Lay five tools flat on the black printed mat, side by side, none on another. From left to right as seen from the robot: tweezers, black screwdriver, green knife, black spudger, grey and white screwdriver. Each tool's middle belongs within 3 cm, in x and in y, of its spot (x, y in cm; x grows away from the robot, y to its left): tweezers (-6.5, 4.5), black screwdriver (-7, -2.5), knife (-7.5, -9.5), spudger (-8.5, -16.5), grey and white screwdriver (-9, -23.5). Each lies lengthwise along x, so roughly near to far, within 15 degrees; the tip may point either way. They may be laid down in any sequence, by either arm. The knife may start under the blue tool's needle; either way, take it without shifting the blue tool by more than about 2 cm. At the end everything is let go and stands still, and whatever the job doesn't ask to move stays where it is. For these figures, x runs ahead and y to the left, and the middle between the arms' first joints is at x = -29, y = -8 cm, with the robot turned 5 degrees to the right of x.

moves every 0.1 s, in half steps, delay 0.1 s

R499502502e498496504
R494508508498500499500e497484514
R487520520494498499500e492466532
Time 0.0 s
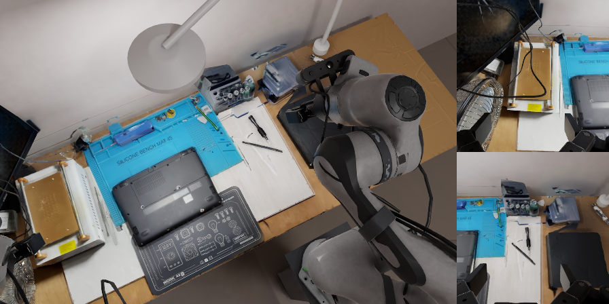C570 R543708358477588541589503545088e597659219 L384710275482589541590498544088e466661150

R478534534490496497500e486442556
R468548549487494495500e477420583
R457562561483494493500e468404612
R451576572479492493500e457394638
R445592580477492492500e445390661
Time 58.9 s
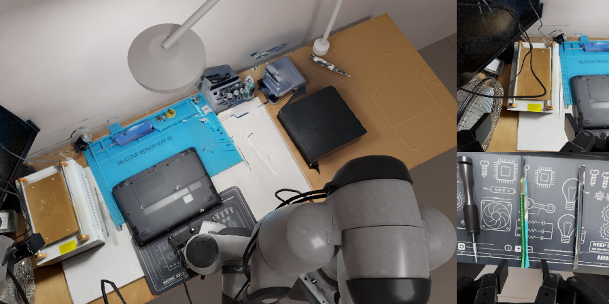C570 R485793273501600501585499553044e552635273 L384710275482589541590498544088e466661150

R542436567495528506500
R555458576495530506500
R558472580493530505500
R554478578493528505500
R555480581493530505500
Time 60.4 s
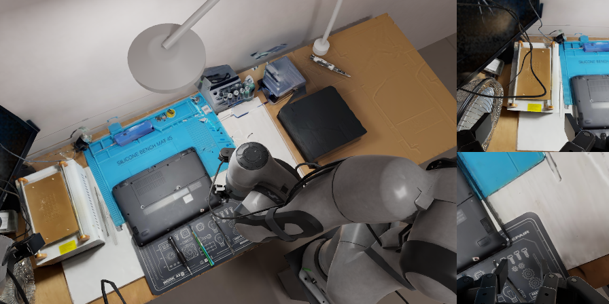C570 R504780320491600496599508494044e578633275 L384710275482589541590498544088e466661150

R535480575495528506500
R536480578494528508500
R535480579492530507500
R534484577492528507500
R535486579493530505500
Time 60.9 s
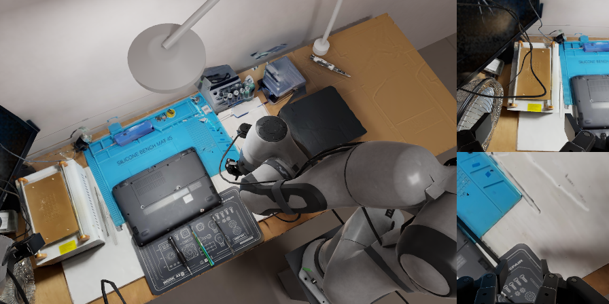C570 R511777336487599497596512473044e580633276 L384710275482589541590498544088e466661150

R535488584493530505500
R533490578491528504500
R536492582491528504500
R537492585491530504500
R534494581493528505500
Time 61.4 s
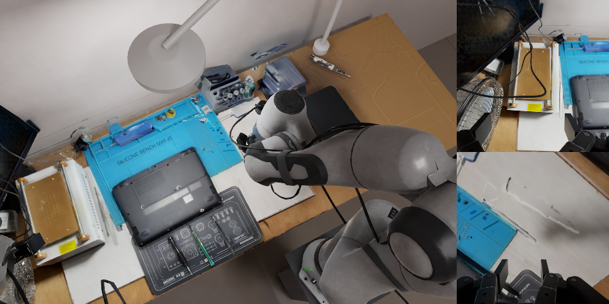C570 R517775349484599497589513456044e578633278 L384710275482589541590498544088e466661150

R536494582492530507500
R538496583492530507500
R538496579492528507500
R541496580493528505500
R542496583493530505500
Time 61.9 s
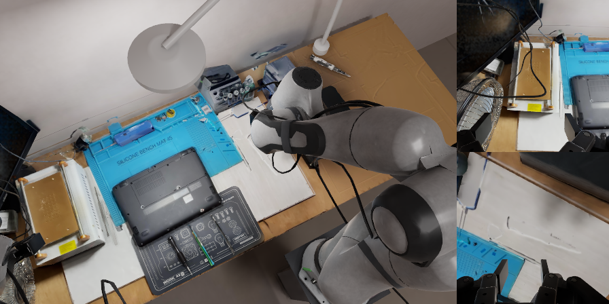C570 R524773365481598498578514438044e575633283 L384710275482589541590498544088e466661150

R539498577492528507500
R541498578492532507500
R544500580492534507500
R541500573494532508500
R542500574494534508500
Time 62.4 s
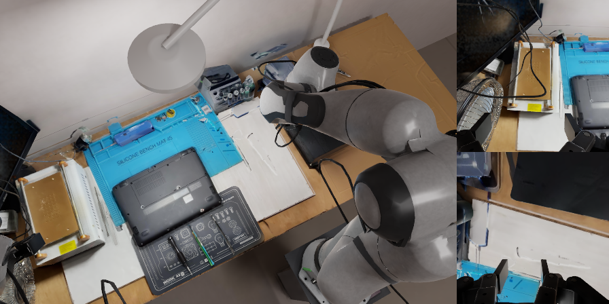C570 R533772379478598500562514423044e570634289 L384710275482589541590498544088e466661150

R544502575494536508500
R541502569494532508500
R546502572491534509500
R549502575491538509500
R544504571494536508500
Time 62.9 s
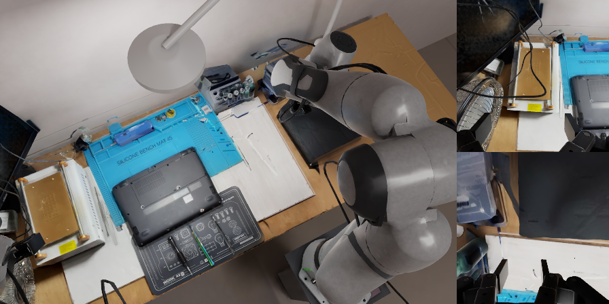C570 R543771393475597502542513410044e565636297 L384710275482589541590498544088e466661150

R547504574494536508500
R547506574493538510500
R544506571493536510500
R549506575493538510500
R550506578493540510500
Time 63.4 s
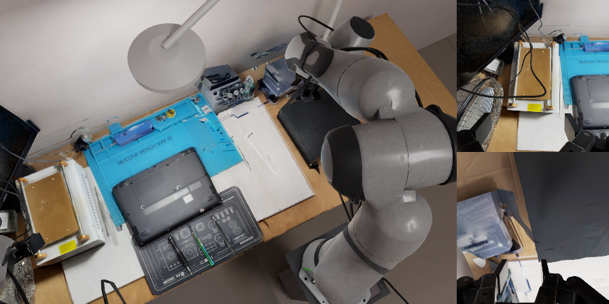C570 R553771406473596506521511403044e561640305 L384710275482589541590498544088e466661150

R545506573494536508500
R546508576493538510500
R549508580494540511500
R544508575494536511500
R550508578494538511500
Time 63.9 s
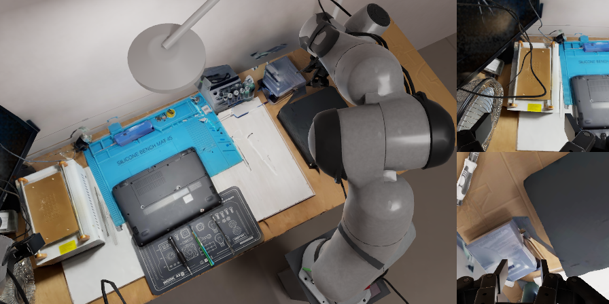C570 R564771418473596509498509400044e558645313 L384710275482589541590498544088e466661150

R550508581494540511500
R546508576494536511500
R549508580494538511500
R551508583496540512500
R547508579496536512500
